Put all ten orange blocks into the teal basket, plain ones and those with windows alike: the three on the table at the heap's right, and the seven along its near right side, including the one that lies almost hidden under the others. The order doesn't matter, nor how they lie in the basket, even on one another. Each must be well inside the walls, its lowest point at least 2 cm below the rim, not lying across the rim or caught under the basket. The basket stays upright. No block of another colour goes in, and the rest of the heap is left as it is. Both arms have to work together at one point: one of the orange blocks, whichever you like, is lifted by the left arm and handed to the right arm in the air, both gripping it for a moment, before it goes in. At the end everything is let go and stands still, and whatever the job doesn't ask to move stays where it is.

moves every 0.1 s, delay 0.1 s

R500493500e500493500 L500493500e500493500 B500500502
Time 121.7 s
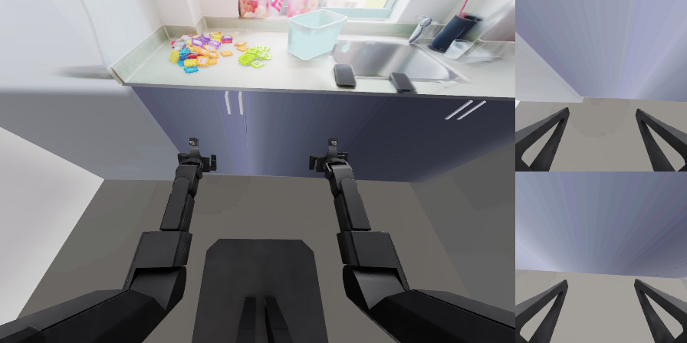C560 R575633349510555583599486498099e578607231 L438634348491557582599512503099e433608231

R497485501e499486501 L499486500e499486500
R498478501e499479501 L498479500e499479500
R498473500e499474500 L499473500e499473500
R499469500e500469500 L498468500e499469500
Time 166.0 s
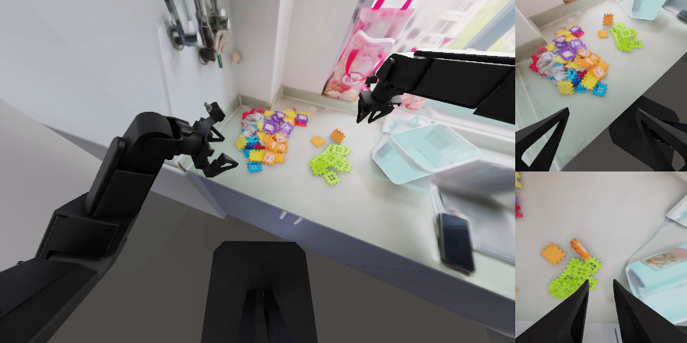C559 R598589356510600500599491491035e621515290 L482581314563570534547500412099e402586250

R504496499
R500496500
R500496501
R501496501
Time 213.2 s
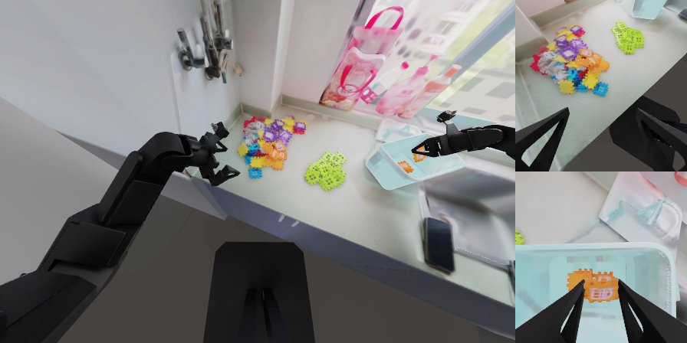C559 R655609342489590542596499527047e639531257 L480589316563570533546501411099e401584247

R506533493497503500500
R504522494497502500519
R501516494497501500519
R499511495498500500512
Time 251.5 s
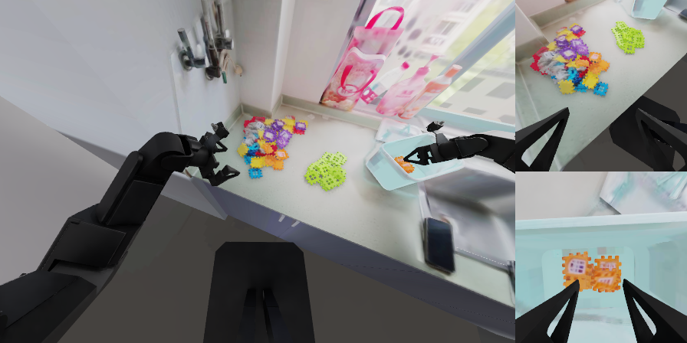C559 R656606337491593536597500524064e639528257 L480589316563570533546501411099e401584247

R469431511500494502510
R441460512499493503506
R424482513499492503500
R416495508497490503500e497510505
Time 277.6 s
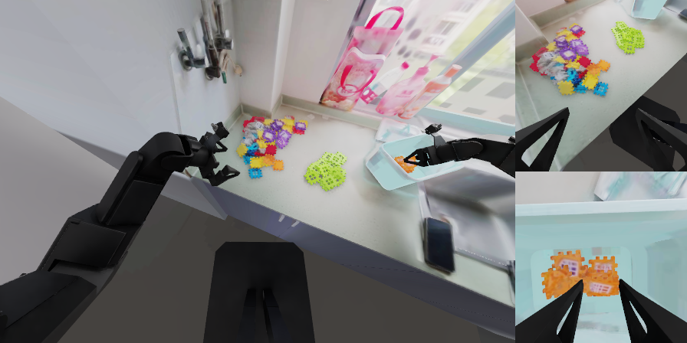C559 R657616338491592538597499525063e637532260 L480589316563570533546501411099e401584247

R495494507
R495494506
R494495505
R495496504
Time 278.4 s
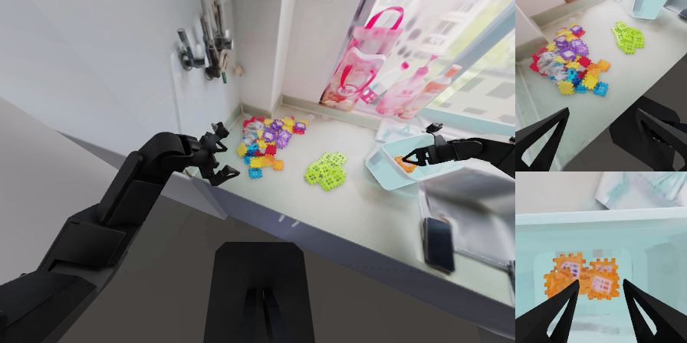C559 R656615339491591540597499525065e637533260 L480589316563570533546501411099e401584247

hold
hold
hold
hold
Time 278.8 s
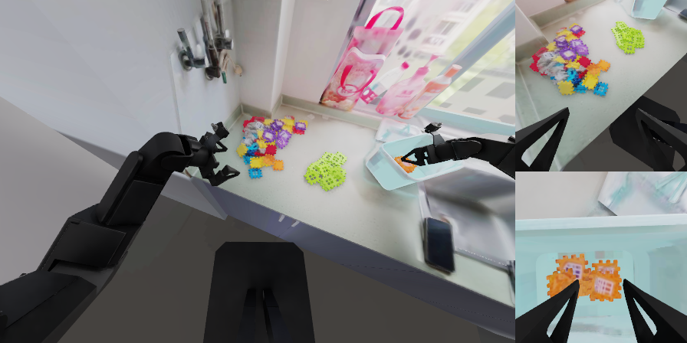C559 R656615340490591540597499525065e637532259 L480589316563570533546501411099e401584247

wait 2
R501488500
R501477500
R503454500500498499500
R506436501500497498500
R488430507501492497500
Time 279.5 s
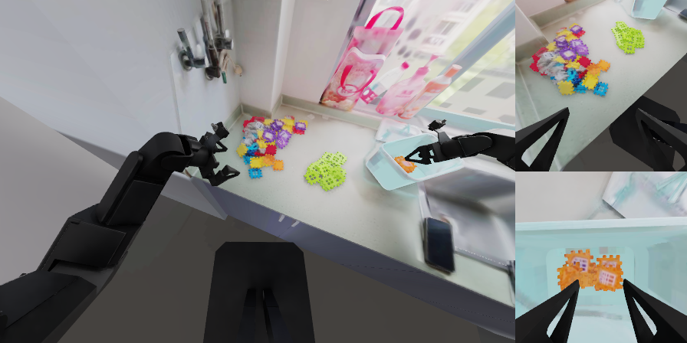C559 R655608337489593535596501527065e639529256 L480589316563570533546501411099e401584247

R467438509500487496500
R440467507499483496500
R427486508499484497500
R420497502497484497500
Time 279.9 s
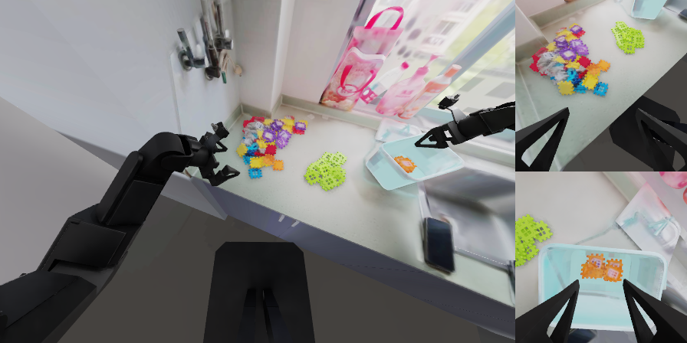C559 R638590340489595531591497542065e641522252 L480589316563570533546501411099e401584247

R422501501497485496500e495514510
R418505501496483496500e491520518
R413506503496484498500
R418505503497484498500
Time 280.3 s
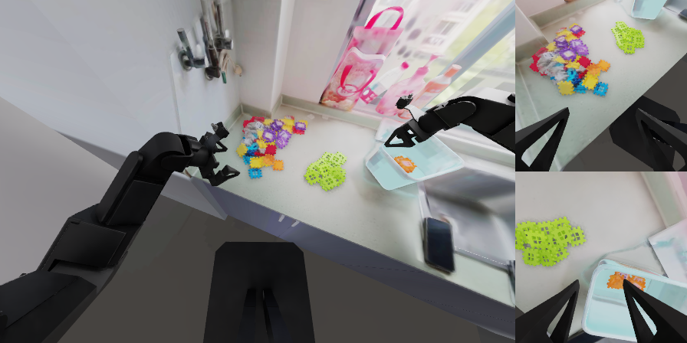C559 R610591340491597522582495557065e639527257 L480589316563570533546501411099e401584247

R422504502497485497500
R424507501496486496500
R421504503497484497500
R422503504498485497500
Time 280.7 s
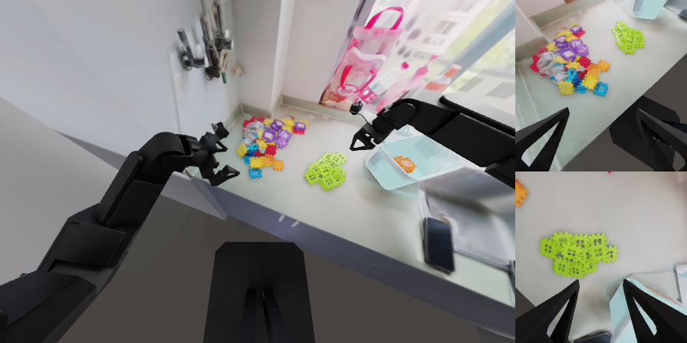C559 R581595340491599514571496571065e630536270 L480589316563570533546501411099e401584247

R424505504498486496500
R425506503497486496500e459504548
R425506503497486496500e454498550
R429505504497486495500
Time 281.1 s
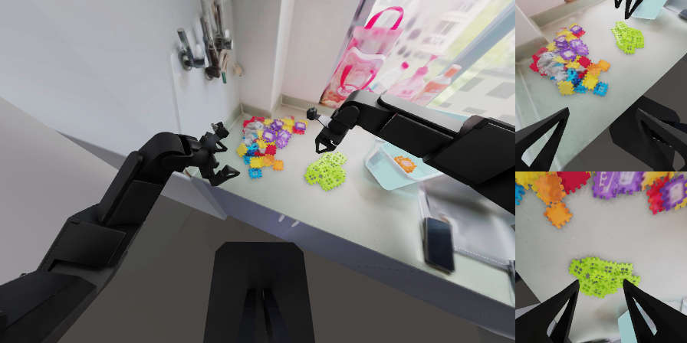C559 R552599340494600507556497583065e615542287 L480589316563570533546501411099e401584247

R430508505496487495500
R433513506496489495500
R436514508497489495500e437491539
R457520509499493495500e451486529
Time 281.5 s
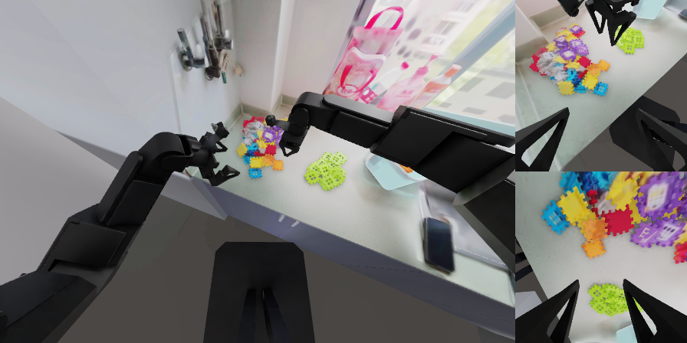C559 R526603339496600500542501591065e598544300 L480589316563570533546501411099e400584247

R479525511500496494500
R499525510500500495500
R507522509501502496500
R505519504e493491505
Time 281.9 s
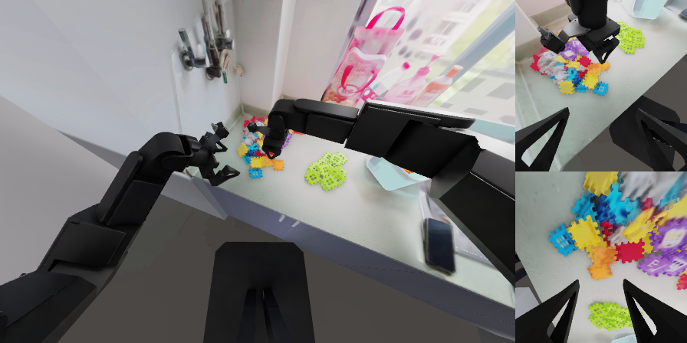C559 R516611342499600501537500593065e584542307 L480589316563570533546501411099e400584247

R503520500e491490506
R506511503500499496500
R503496512
R503493512502501499500
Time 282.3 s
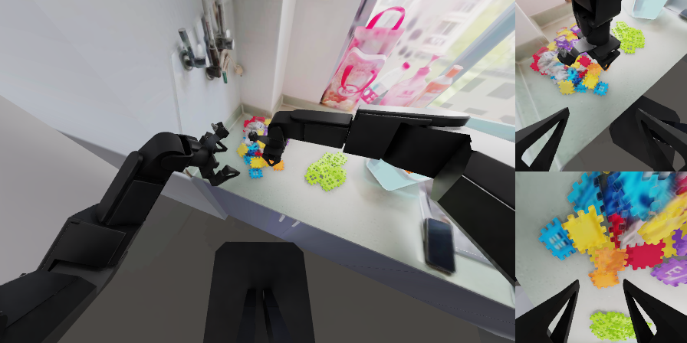C559 R516618339500600498536502593065e583542307 L480589316563570533546501411099e400584247

R502495510
R502496509
R501496507
R500497503
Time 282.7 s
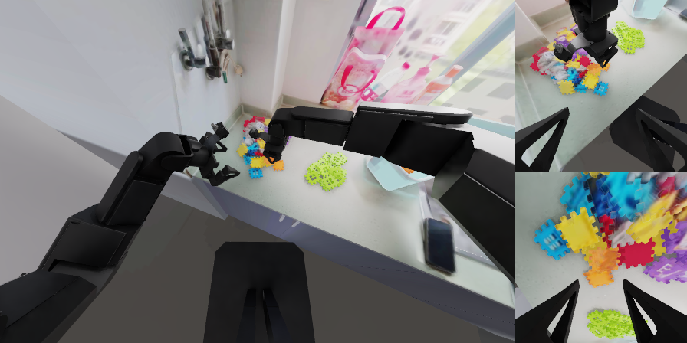C559 R517616341500600499537500593065e583541308 L480589316563570533546501411099e400584247

hold
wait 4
R499506501501501499500
R498513502
R498518501500501499500
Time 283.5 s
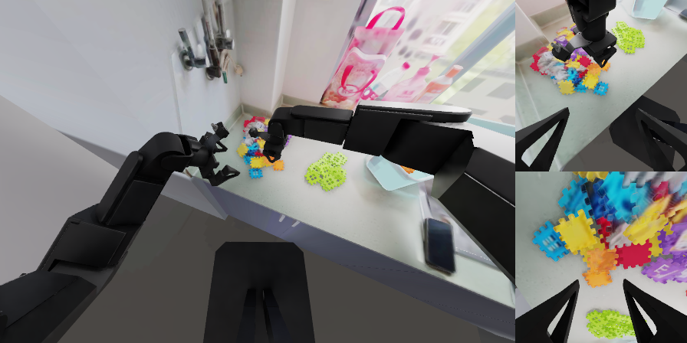C559 R516617343500600501538499593065e581541308 L480589316563570533546501411099e400584247

R501520500
R503521497e493504500
R503522493e494504500
R503516494
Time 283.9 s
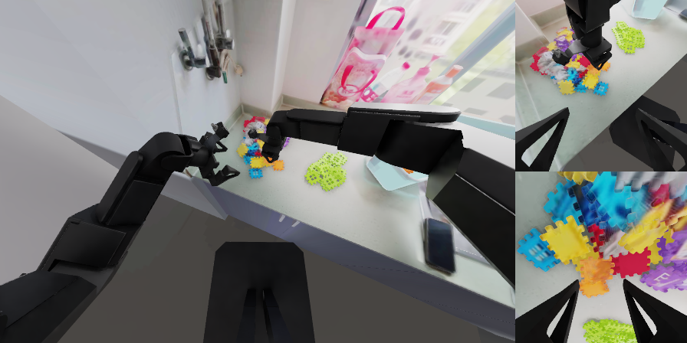C559 R516623343501600501538499593065e579541309 L480589316563570533546501411099e400584247

R501510498
R500508497
R499508494
R499507493
